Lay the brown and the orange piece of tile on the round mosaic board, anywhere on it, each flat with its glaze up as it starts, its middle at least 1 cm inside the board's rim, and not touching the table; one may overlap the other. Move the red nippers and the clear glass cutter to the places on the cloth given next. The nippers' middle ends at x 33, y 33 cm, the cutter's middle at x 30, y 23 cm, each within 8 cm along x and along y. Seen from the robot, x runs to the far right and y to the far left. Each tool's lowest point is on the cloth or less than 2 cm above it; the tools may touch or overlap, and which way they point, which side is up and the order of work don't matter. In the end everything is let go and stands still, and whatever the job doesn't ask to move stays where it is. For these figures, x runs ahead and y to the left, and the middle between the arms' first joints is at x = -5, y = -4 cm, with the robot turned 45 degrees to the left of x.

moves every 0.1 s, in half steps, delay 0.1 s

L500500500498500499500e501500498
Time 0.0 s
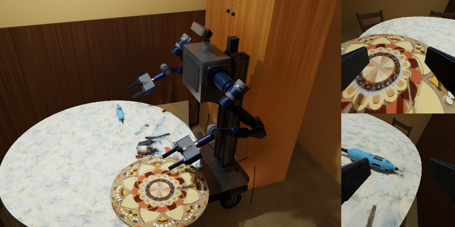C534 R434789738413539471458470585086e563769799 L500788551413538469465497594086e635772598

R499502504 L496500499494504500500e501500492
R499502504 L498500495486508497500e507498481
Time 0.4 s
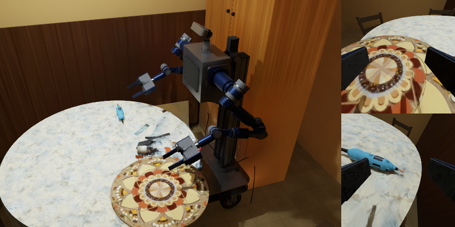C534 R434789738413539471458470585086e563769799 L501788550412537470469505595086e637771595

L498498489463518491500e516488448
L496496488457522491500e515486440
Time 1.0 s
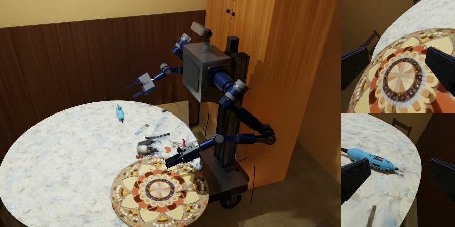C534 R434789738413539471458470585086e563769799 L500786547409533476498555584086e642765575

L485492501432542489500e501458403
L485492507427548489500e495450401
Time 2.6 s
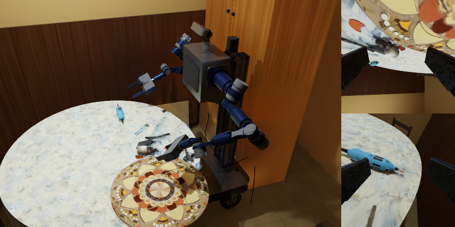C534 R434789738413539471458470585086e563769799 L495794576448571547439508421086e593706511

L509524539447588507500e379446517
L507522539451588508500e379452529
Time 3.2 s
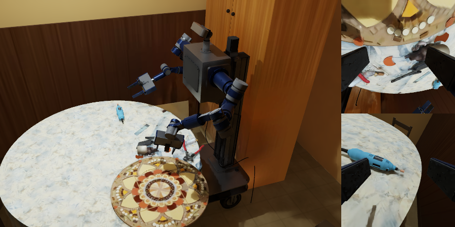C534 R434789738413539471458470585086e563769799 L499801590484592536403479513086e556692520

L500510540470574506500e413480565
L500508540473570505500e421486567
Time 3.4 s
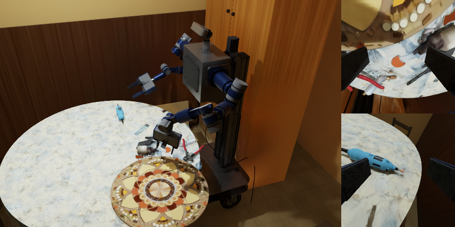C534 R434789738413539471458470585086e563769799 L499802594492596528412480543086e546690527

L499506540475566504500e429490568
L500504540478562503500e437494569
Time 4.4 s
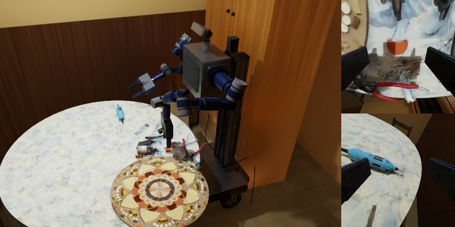C534 R434789738413539471458470585086e563769799 L502805614501600501481499598086e521689556

L494498498e499496502
L493496495
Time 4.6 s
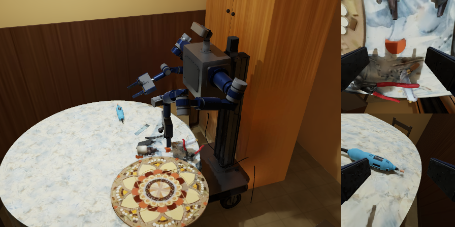C534 R434789738413539471458470585086e563769799 L502805615501600501485500599086e521689557

L493496495
L493498495
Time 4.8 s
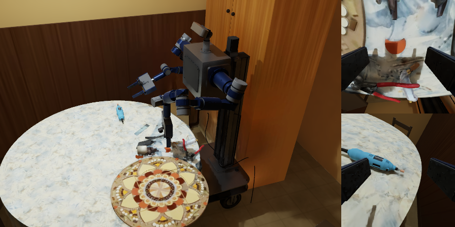C534 R434789738413539471458470585086e563769799 L502805615501600501485499599086e521689557

L493498495
L497498497
hold
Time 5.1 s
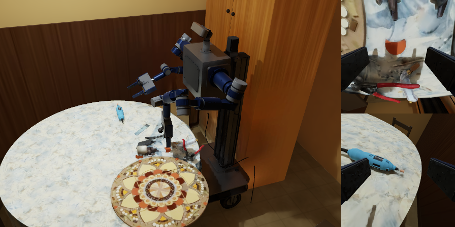C534 R434789738413539471458470585086e563769799 L502805614501600501485500599086e521689557

hold
L499524497500498500480
L498546495500496500480
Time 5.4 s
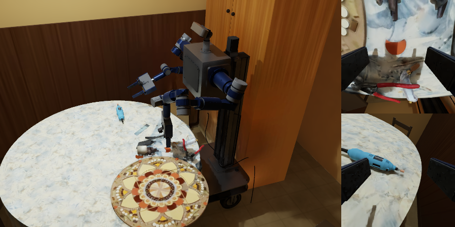C534 R434789738413539471458470585086e563769799 L502806614500600501484500599081e521690557

L500554494500496500491
L499552496
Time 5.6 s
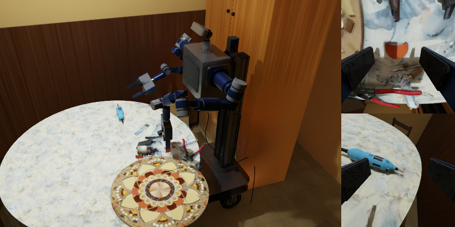C534 R434789738413539471458470585086e563769799 L501811613500600501483499598068e520692557

L501544498
L503536499
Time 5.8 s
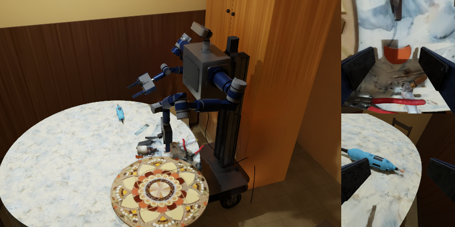C534 R434789738413539471458470585086e563769799 L501816613500600501482499598067e519695558

L500522500
L500512500
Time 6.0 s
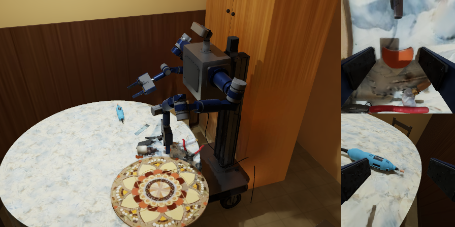C534 R434789738413539471458470585086e563769799 L501819613500600501482499598067e519698559

L500504500500500500460
L502502501500500500460
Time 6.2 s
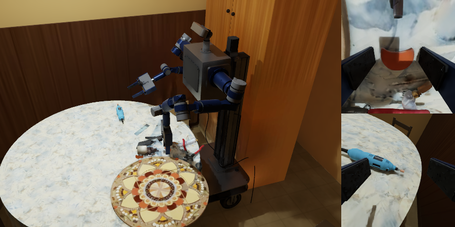C534 R434789738413539471458470585086e563769799 L501820613500600501482499598058e518698559

L500500500500500500460
L500500500500500500460
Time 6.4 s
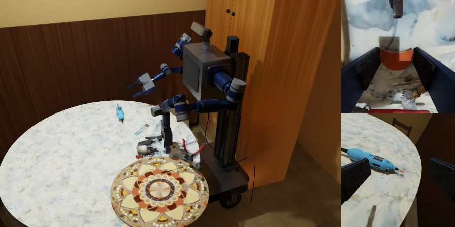C534 R434789738413539471458470585086e563769799 L501820613500600501482499598049e518698559

L500500500500500500460
L500478500
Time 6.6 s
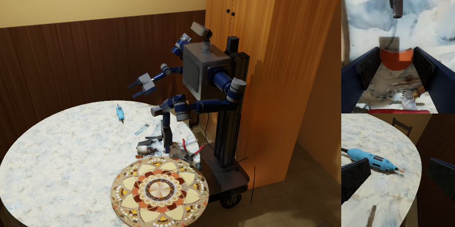C534 R434789738413539471458470585086e563769799 L501820613500600501482499598049e518698559

L501456498
L497452490
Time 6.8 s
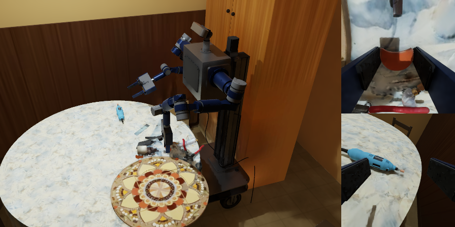C534 R434789738413539471458470585086e563769799 L502818613501600501482500598049e519697558

L496456482
L498474489
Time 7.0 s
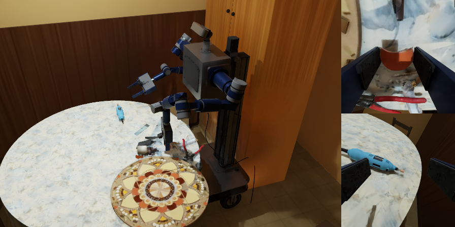C534 R434789738413539471458470585086e563769799 L501813612500600501482500598049e520694557

L499492497
hold
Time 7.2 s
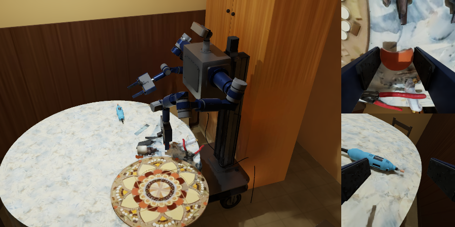C534 R434789738413539471458470585086e563769799 L500810611500600500482500598049e521692555

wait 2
L489498477500484500490
L476498455500468500490
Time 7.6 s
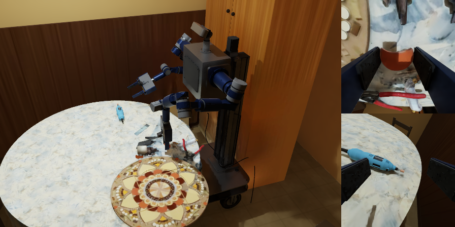C534 R434789738413539471458470585086e563769799 L500810610500600501480499598049e521692554

L459496430498450499490
L452494413500438500490
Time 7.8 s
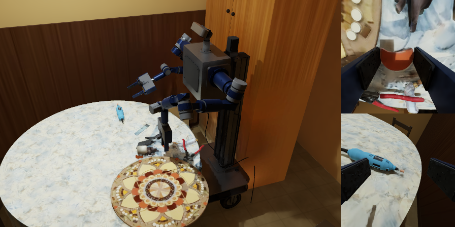C534 R434789738413539471458470585086e563769799 L497810605500600501466500594049e523692551

L449492405500434500490
L447494405500432500490
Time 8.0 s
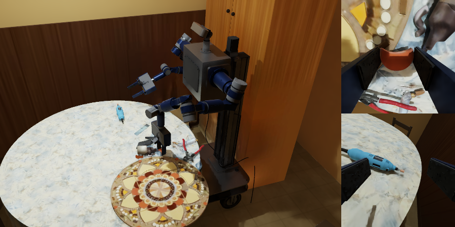C534 R434789738413539471458470585086e563769799 L492809595500600500445500583049e526692547

L463514432500450500490
L477532456500470500490
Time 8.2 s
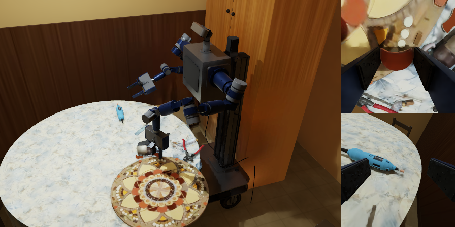C534 R434789738413539471458470585086e563769799 L486809586500600500427500569049e528693543

L492538482500486500490
L497536497
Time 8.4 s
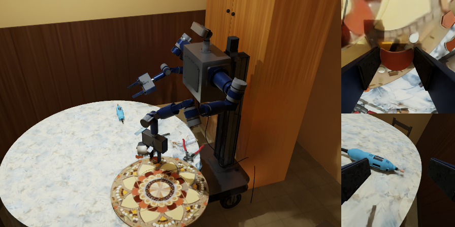C534 R434789738413539471458470585086e563769799 L484813582500600500421500562049e528695543

L502524501
L502512501
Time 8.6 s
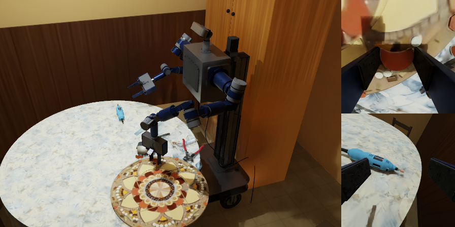C534 R434789738413539471458470585086e563769799 L485816582500600500421500561049e528697543

L500504500500500500518
L500500500500500500518
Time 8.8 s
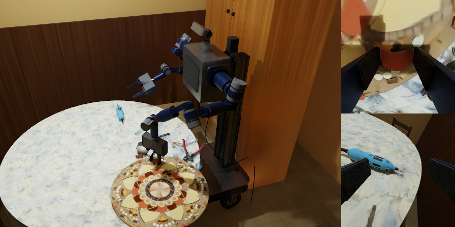C534 R434789738413539471458470585086e563769799 L485817582500600500421500561051e528697543

L500500500500500500512
hold
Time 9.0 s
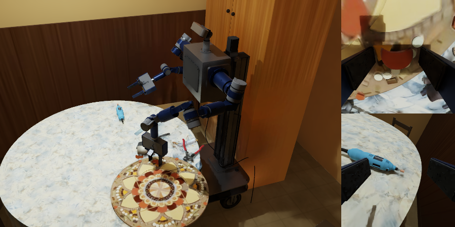C534 R434789738413539471458470585086e563769799 L485817582500600500421500561067e528698543

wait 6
L500476500
L500450500
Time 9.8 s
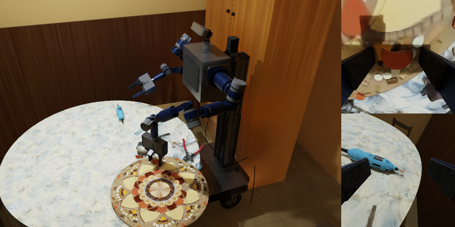C534 R434789738413539471458470585086e563769799 L485816582500600500421500561067e528697543

L485434505500494500500
L475430510500488500500
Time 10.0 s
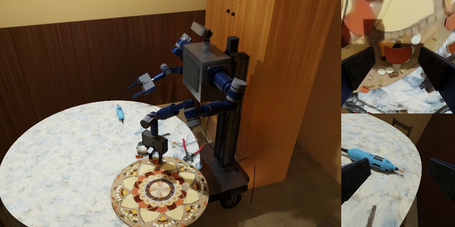C534 R434789738413539471458470585086e563769799 L485811582501600500420501560067e529694542

L446462527500462500500
L421496542499440502500
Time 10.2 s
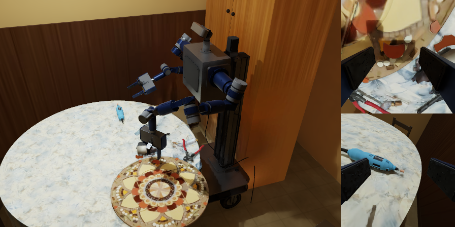C534 R434789738413539471458470585086e563769799 L480804583500600500415500553067e528691545

L418514551500438500500
L419518550501440498500
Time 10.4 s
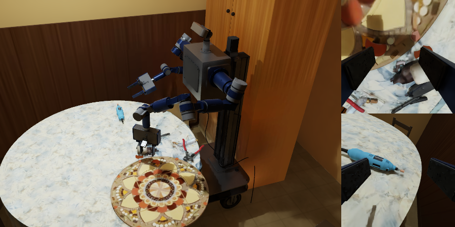C534 R434789738413539471458470585086e563769799 L471804588500600500405500531067e523692552

L437516539500452500500
L457512531500466500500
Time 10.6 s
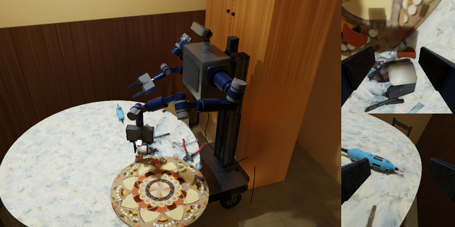C534 R434789738413539471458470585086e563769799 L463806593500600500401500511067e518696560

L479506516500484500500
L496504505
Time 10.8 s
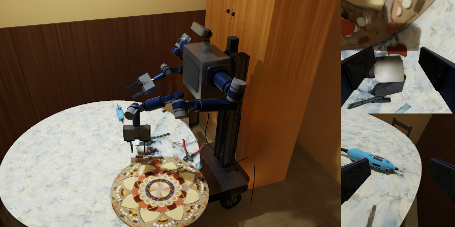C534 R434789738413539471458470585086e563769799 L459807595500600500400500500067e516698564

hold
hold
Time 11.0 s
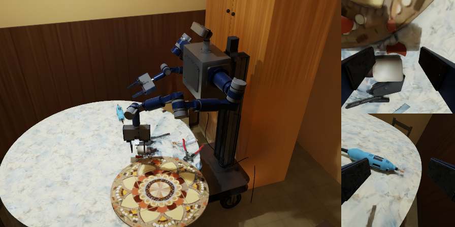C534 R434789738413539471458470585086e563769799 L459807596500600500400500499067e516699565

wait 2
L499520504500508500494
L500540506500516500494
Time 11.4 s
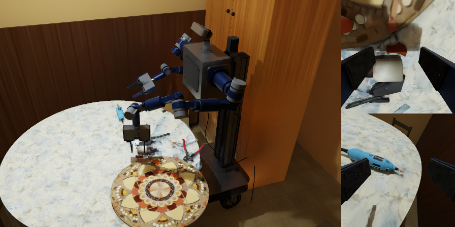C534 R434789738413539471458470585086e563769799 L459808596500600500400500501065e516700565

L502546505501510498500
L501544503
